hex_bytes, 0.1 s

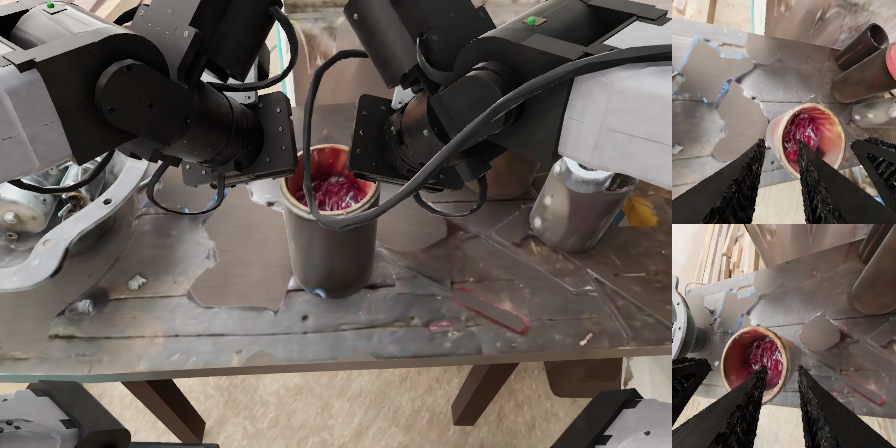R 43 346 353, -20 79 57, 97 25 -2, 35. L -71 345 357, 23 79 57, 96 -26 -3, 35. Camera 548, -1 79 62, 100 1 0

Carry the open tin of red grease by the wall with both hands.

800800800800800800A2A800800800800800800A2F
